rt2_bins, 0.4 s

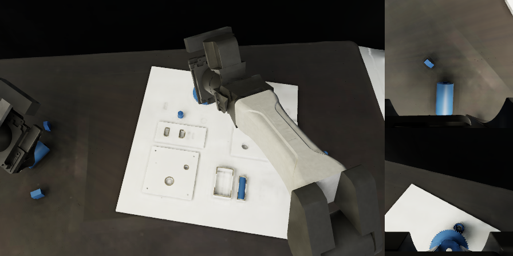R 565 -84 60, 69 21 -69, 28 -96 0, 29. L 422 326 68, 33 -22 -92, -62 -78 -3, 53. Camera 154 -14 735, 42 -4 -91, -7 -100 1

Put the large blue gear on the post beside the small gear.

0 128 128 128 128 128 128 193 130 135 122 128 127 127 74
